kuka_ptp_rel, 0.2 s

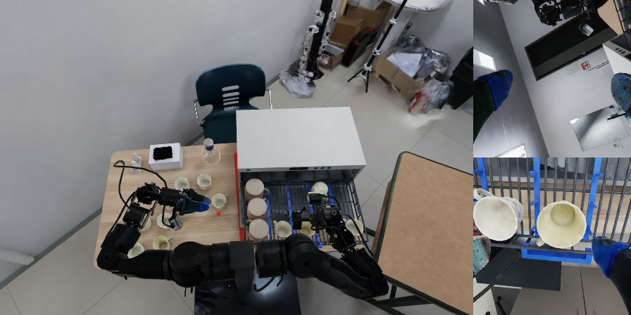R joints -51 60 44 131 74 -19 -78, 160 -252 218, 20 11 -97, -1 -99 -12, 91. L joints -54 -81 55 104 18 31 -80, 186 104 418, -21 -97 -12, 52 0 -85, 91. Camera -129 16 1263, 50 -2 -87, -7 -100 -2

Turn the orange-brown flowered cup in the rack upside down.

R: PTP_REL {A1 -1.44, A2 3.07, A3 -3.39, A4 -0.73, A5 -4.10, A6 0.85, A7 2.57}
R: GRIP(91.4)
L: GRIP(91.4)
